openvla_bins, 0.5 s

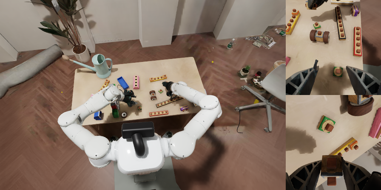R 198 -94 1413, -29 -19 94, -87 -35 -34, 31. L -58 42 1298, 64 21 74, 29 83 -49, 51. Camera 1304, -2 -46 -89

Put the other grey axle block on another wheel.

111 134 120 112 116 160 0 91 105 123 120 110 112 160
